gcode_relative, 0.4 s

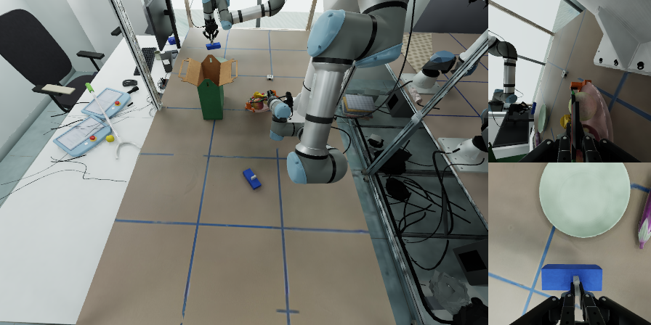R 696 -680 120, 1 -5 -100, 94 34 0, 10. L 257 48 141, 13 -88 -45, -32 39 -86, 16. Camera 388 1115 996, 1 -56 -83, -100 -3 1

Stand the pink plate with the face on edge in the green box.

T1 G91 G1 X0.0 Y0.0 Z0.0 A0.0 B0.0 C0.0 S0.0
T2 G91 G1 X0.8 Y-0.9 Z0.7 A0.0 B0.0 C0.0 S0.0
